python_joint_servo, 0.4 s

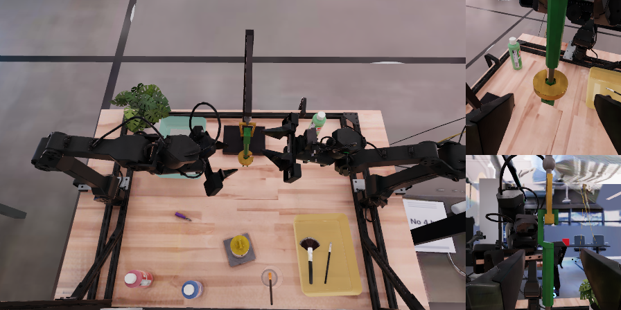R joints -6 71 42 49 -4 2, 34 -56 403, 3 94 34, 100 -4 1, 49. L joints -5 83 82 -33 -22 -14, 15 35 342, 29 -82 -49, -94 -34 1, 72. Camera -296 12 1025, 43 2 -90, 1 -100 -1
right.servo_j([-0.113, 1.243, 0.730, 0.858, -0.076, 0.027])
right.gripper.move(0.049)
left.servo_j([-0.081, 1.450, 1.438, -0.571, -0.385, -0.244])
left.gripper.move(0.072)

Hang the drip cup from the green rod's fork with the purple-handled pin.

right.gripper.move(0.050)
left.servo_j([-0.120, 1.349, 1.226, -0.549, -0.338, -0.169])
